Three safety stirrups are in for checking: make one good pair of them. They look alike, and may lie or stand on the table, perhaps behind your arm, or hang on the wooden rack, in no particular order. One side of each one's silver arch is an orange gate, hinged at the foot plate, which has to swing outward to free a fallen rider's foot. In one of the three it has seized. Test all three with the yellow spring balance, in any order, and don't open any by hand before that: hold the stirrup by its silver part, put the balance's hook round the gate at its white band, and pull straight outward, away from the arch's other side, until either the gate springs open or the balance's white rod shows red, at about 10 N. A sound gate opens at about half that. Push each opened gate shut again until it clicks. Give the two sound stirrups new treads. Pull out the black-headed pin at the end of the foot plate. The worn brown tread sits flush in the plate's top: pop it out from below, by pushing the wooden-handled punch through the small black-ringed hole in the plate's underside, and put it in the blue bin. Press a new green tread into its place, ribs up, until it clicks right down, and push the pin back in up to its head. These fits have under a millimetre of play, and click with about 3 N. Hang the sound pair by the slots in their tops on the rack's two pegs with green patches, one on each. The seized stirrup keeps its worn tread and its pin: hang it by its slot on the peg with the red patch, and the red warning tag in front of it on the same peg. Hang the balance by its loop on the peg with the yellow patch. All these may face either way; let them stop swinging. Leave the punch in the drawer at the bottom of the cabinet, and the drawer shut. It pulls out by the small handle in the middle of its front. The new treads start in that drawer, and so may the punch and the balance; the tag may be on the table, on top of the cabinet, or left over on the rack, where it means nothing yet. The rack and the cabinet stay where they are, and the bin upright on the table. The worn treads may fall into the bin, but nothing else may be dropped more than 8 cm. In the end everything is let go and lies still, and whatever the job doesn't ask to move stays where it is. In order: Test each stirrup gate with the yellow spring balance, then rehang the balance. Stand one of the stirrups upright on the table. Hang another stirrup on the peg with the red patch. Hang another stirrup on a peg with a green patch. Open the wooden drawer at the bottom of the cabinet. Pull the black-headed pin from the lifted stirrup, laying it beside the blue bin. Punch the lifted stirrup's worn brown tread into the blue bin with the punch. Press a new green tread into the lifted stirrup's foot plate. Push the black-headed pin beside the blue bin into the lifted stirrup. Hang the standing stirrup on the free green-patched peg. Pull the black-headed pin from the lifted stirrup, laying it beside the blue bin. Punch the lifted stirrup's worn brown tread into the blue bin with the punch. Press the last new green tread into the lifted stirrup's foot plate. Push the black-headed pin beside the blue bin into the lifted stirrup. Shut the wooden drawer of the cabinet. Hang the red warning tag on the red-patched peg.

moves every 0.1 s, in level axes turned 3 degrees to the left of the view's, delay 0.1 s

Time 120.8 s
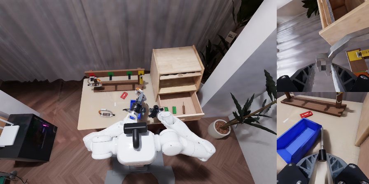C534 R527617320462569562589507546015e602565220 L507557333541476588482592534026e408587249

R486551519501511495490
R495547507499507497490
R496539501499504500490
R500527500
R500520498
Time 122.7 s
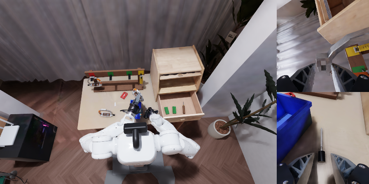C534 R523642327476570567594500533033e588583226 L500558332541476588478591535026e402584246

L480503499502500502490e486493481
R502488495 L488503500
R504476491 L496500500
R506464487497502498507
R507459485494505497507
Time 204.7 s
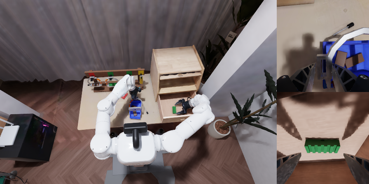C534 R589630322437577508488501401085e602527269 L495621352522596484486486402026e440547297

R499512500
R500506500
Re497498504
R500500501500501500460e497497504
R500500501500500499460
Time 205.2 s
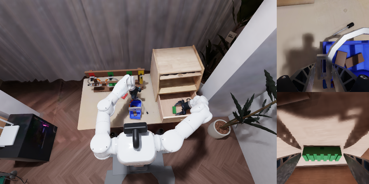C534 R589634322437577508488500401079e601530272 L495621352522596484486486402026e440547297

R499500500500500499460
R499500500500500500460
R500500500500500500460
R501500500500500500460
hold
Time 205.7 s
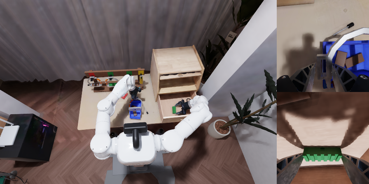C534 R589634322437577508488500401072e600528272 L495621352522596484486487402026e439547297

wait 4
R500487500 L503491496503506495490
R500474500 L507482492505513489490
R499464501 L511470485510521482490
R499461500 L516462481514526477490
R494458500502498504490 L517454477518529474490e447497484
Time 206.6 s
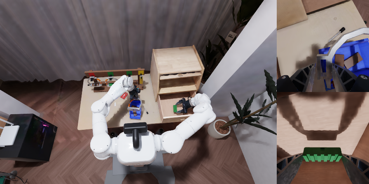C534 R589623322437578508488500401072e603522268 L498612349536592488463502407026e427548295

R489456500503496507490 L520450475522530473490e451496482
R468461502504494510490 L517449474527529474490
R449467503505493512490 L518449473528527474490
R437473503504493512490 L518449473531524476490
R436476505503495510490 L518448474533522476490
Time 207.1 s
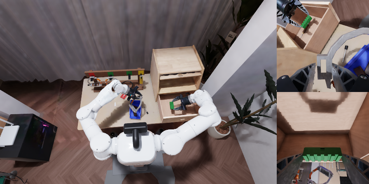C534 R575605323426567506496505400072e605514262 L507587338572570498439561449026e404549285

R435477506502495509490 L516452474531518479490
R436476506501495508490 L513458477529514482490
R436476506501496508490 L511468482523510486490e491514484
R436475506501497508490 L508476486516507489490e496514488
R438476504500497508490 L504487493508503494490
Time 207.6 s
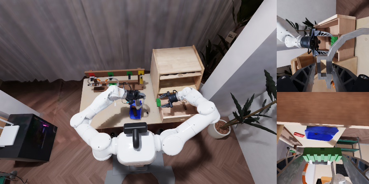C534 R543593327417555503501508400072e602509265 L513566328590543505457590504026e395553275

R440476503500497507490 L501495497502501498490
R448482499499498505490
R455487496499498504490
R460491496
R462491496
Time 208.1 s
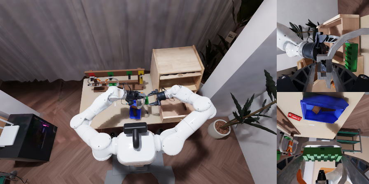C534 R518584328412547501503508400072e596506271 L514564327592540505460591509026e394555274

R468497495
R473502496
R485504497
R494502497
R498500499
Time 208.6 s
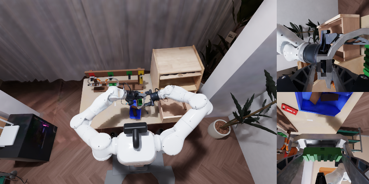C534 R506583327412547501504508400072e592504275 L514564327592539505460591509026e394555274

hold
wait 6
R500503501501501501490
R499506502
R500506500500501501490
R500505501501501501490
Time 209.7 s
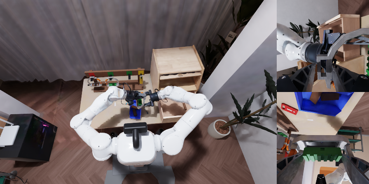C534 R505585327411546502502508400072e592505276 L514564327592539505460591509026e394555274

R500506502
R499507501
R499506502
R499505502
R499505501
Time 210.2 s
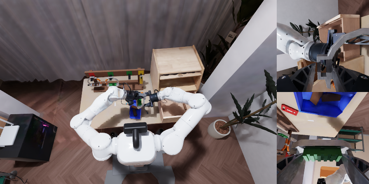C534 R504587328411545503501509400072e592506277 L514564327592539505460591509026e394555274

R498505500
R498505500
R498506500
R498506500
R499504500
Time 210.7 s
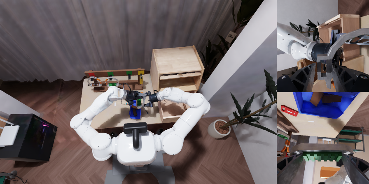C534 R503590328411545503501509400072e591507279 L514565327592540505460591509026e394555274

R500503500 L501498500
R500502500 L501497499
R500502499 L501497499
R501502499 L501497499
R501502499 L501498499
R501502499 L501498499
R501502499 L501497499
R501502499 L501498499
R501502499 L501498499
R500500500 L501498499
L501498499
L501498499
L501498499
L501498499
R500499500 L501498499
R501498500 L501498499
R501498500500500500514 L501498499
R500499499500500501508
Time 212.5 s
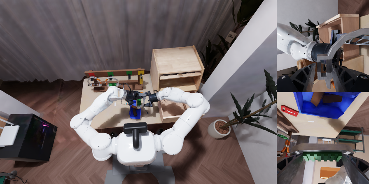C534 R503589329411545503501509400072e590508279 L514564327592539506460591508026e394555274

R500500499500500500506
L499503501
L499503501
L499502501
R510495500 L499502501
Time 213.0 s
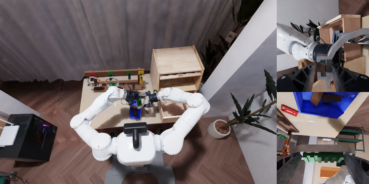C534 R503589328411545503501509400079e591507278 L514564327592539505461592509026e394555274

R520490500
R527487501
R529486502
R533484503497505500460
R536483503493508500460
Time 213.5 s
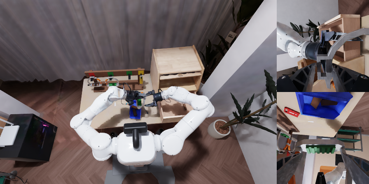C534 R513584327411545502501507400073e596506272 L514564327592539505461591509026e394555274

R529488501481518499472
R520494500471526498491
R513500495466530501500
R511504494465532502500
R507511490465533504500
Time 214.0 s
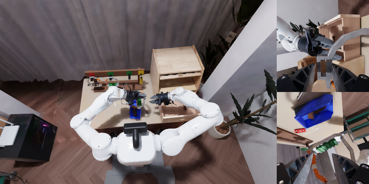C534 R526582327416551517461464415038e604504258 L514564327592539505461591509026e394555274

R504513490467534505500
R501518488467534507500
R499519488468534509500
R498523488468535510500e509517481
R497525488469535511500e508518485
